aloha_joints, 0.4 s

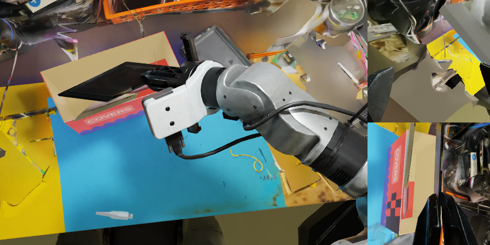R joints -74 -63 63 -15 24 9 40, 307 -9 183, 25 70 -67, 75 30 60, 3. L joints 57 70 89 -3 -47 42 -82, 160 354 254, 70 -40 -59, -47 -88 4, 82. Camera 134 6 846, 17 -9 -98, 0 -100 9
[0.988, 1.214, 1.555, -0.046, -0.818, 0.734, -1.432, 1.00, -1.296, -1.091, 1.104, -0.255, 0.418, 0.164, 0.705, 0.03]

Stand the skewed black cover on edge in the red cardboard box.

[0.988, 1.214, 1.555, -0.046, -0.818, 0.734, -1.432, 1.00, -1.416, -0.911, 1.186, -0.082, 0.432, 0.327, 0.860, 0.00]
